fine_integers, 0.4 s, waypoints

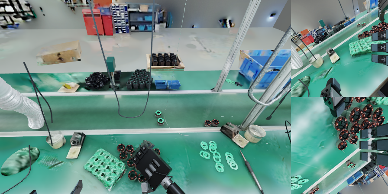R 344 -20 83, 36 -32 -88, -93 -11 -34, 75, tips -112 -54 138, -130 -138 139, -107 -160 138, -81 -177 131. L 219 409 141, 89 29 -35, 30 -95 -3, 114, tips -111 41 144, -161 174 130, -136 197 130, -109 215 122. Base. Camera 41 2 816, 75 0 -66, 0 -100 0
34362,-2028,8315,-22015,20806,-7712,7518,-11186,-5404,13816,-13045,-13840,13859,-10671,-15958,13823,-8080,-17682,13113,21856,40926,14090,-24092,-3489,-16549,11400,-11138,4138,14416,-16078,17418,12997,-13583,19672,12976,-10868,21470,12163,0,0,0

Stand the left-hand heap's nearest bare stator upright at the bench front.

34054,-2154,7417,-22072,20805,-7736,7413,-11166,-5392,13825,-13075,-13876,13864,-10699,-15994,13823,-8043,-17633,13119,21852,40916,14090,-24093,-3493,-16542,11400,-11164,4144,14411,-16060,17399,13007,-13548,19631,12995,-10868,21470,12162,-4,0,-1
